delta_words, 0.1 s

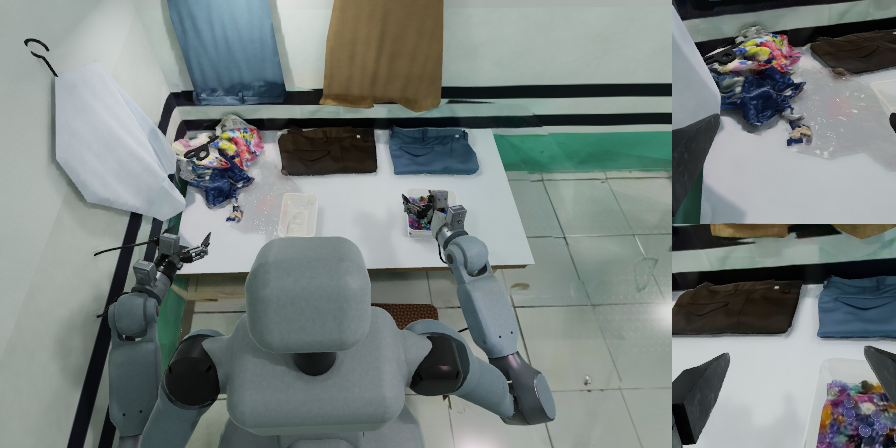R 258 995 721, -27 36 89, 96 11 25, 89. L -387 967 574, 19 29 94, 98 3 -21, 101. Camera 1194, 1 85 52, 100 -1 0

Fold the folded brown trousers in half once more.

R left 6 down 7 away 20 tipnear 1 close 1
